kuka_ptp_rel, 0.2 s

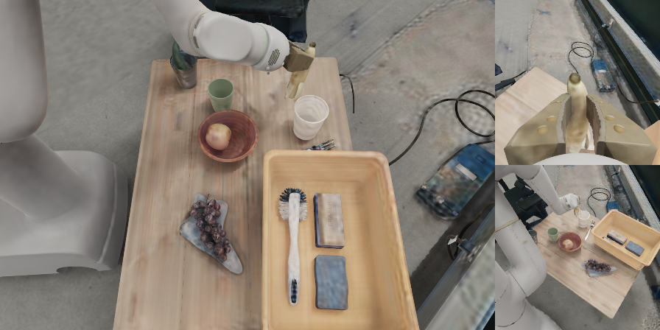R joints 76 41 -43 129 3 -35 20, 723 137 229, 79 27 -55, 44 -88 20, 27. Camera 549 -411 784, 3 45 -89, 100 -6 1

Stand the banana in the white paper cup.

PTP_REL {A1 -2.02, A2 2.58, A3 2.90, A4 1.22, A5 8.48, A6 -8.48, A7 -1.49}
GRIP(0.0)
